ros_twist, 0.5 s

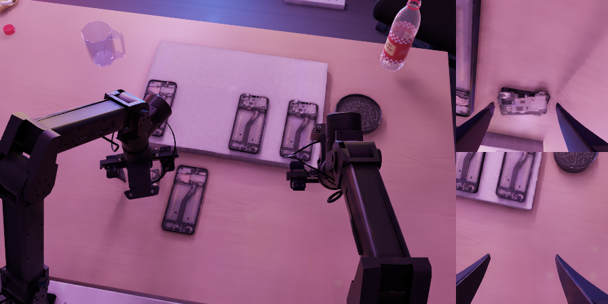R 328 -242 129, 39 8 -92, 18 -98 -1, 86. L 331 158 18, 0 0 -100, -32 95 0, 80. Camera -227 -137 1066, 53 9 -84, 17 -99 0

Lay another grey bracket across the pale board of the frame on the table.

right_twist: {linear: {x: 0.000, y: 0.000, z: 0.000}, angular: {x: 0.00, y: 0.00, z: 0.00}}
right_gripper: {position: 0.088}
left_twist: {linear: {x: 0.000, y: 0.000, z: 0.001}, angular: {x: 0.00, y: 0.00, z: 0.01}}
left_gripper: {position: 0.055}
